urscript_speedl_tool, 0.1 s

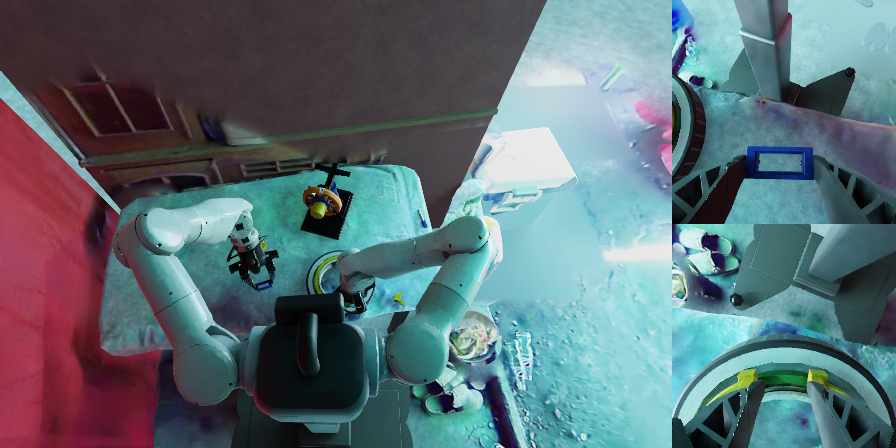R 51 1241 440, 1 100 0, -94 0 -34, 35. L -224 1173 470, 16 89 -42, -94 1 -35, 47. Camera 1320, 0 86 50, 100 0 0

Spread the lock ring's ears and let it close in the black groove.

speedl(in_tool([0.000, 0.000, 0.000, 0.00, 0.00, 0.00]), a=5) # right
rq_move(142) # right
speedl(in_tool([0.000, 0.000, 0.000, 0.00, 0.00, 0.00]), a=5) # left
rq_move(151) # left
